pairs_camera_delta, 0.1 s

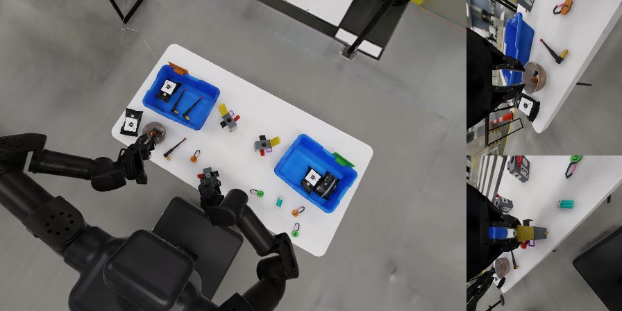R -110 94 1052, -14 -32 94, -96 26 -6, 22. L -383 -86 1093, 1 -53 85, -100 0 1, 34. Camera 1152, 0 -17 -98

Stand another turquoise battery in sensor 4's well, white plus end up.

R: position x=+0 y=+1 z=+6 rotation rx=-0.1 ry=+0.1 rz=+0.0 grip=-22 | L: position x=+0 y=+0 z=+0 grip=-1
